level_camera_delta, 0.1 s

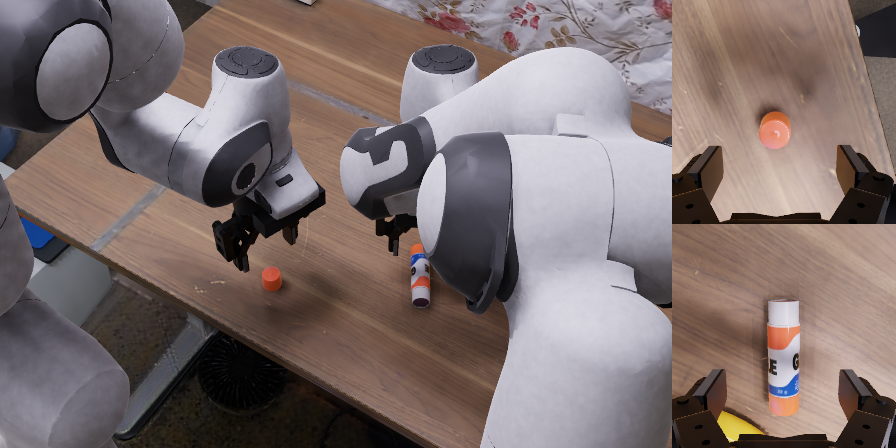R 117 978 781, 0 100 -1, -100 0 4, 68. L -99 973 774, 0 100 0, -79 0 -61, 68. Camera 1059, 0 77 64, 100 0 0

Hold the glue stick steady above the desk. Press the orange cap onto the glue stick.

R500520505500500500499 L501522503500500500499
